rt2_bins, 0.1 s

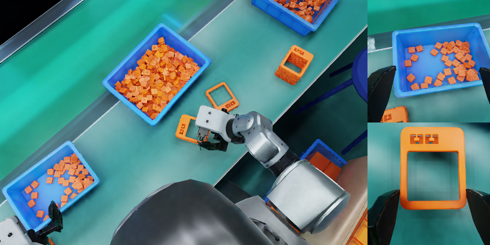R 199 -185 41, 49 30 -82, 50 -87 -2, 63. L 290 219 153, 77 -19 -61, -22 -97 3, 82. Camera 92 -10 776, 21 -20 -96, -68 -74 0

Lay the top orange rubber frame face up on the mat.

0 128 129 125 128 128 128 89 128 128 128 128 128 128 0
